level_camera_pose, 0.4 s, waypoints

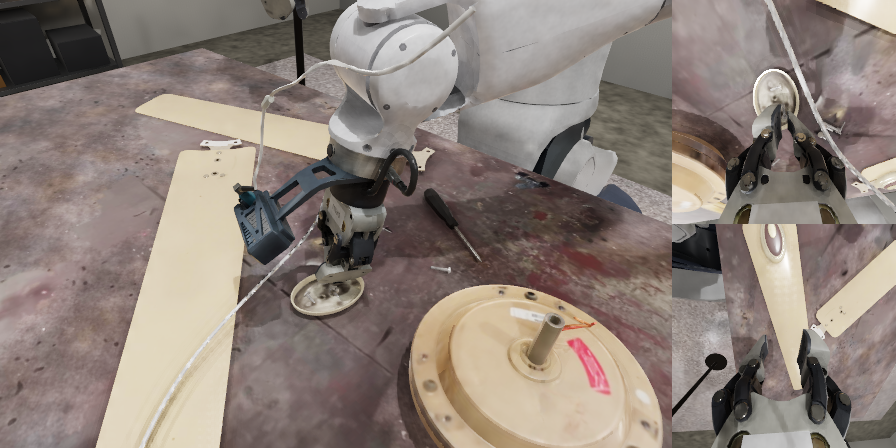R -71 183 758, 23 91 -35, -61 -15 -78, 41. L -2 358 334, -20 98 -9, -39 0 92, 6. Camera 384, 0 65 76, 100 0 0
R482546439523591465439485422041 L499589333480598491461500592006

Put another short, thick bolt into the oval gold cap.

R482546439523591465439485422042 L499589333480598491461500592017
